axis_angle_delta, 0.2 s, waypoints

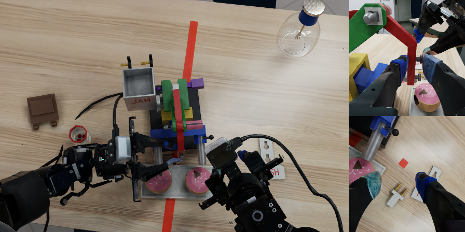R 243 -111 115, 60 19 -78, 57 -78 26, 40. L 240 -8 143, 20 -97 12, -98 -21 0, 19. Camera 60 -25 895, 32 4 -95, 12 -99 0

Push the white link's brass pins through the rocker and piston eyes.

right position: -1.3 -1.2 -2.4; rotation: 0.40 0.00 -0.91 9.9; gripper: 4.1
left position: 0.0 0.0 0.0; rotation: 0.88 0.28 0.39 0.1; gripper: 0.3
